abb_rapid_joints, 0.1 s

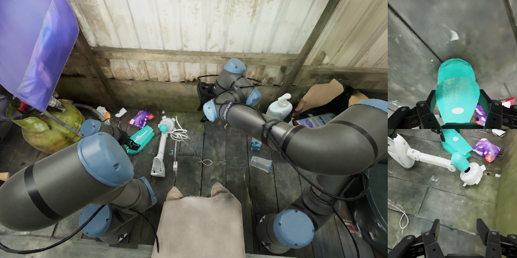R joints -54 -106 -103 -53 115 -67, 492 -11 166, -13 44 -89, 97 25 -2, 67. L joints -54 -84 -150 -30 68 252, 386 333 52, 29 -22 -93, 61 79 0, 75. Camera -81 -9 983, 52 3 -86, 5 -100 -1
T_ROB_R: MoveAbsJ [-54.3,-105.7,-103.4,-52.7,114.6,-66.8], vmax, fine, tool0;
T_ROB_R: g_MoveTo 67.3;
T_ROB_L: MoveAbsJ [-54.5,-84.1,-150.4,-29.5,68.1,252.1], vmax, fine, tool0;
T_ROB_L: g_MoveTo 75.3;

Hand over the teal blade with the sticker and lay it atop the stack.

T_ROB_R: MoveAbsJ [-54.4,-105.5,-103.6,-52.8,114.6,-67.0], vmax, fine, tool0;
T_ROB_R: g_MoveTo 66.6;
T_ROB_L: MoveAbsJ [-54.3,-84.8,-150.7,-28.7,68.0,252.3], vmax, fine, tool0;
T_ROB_L: g_MoveTo 35.3;
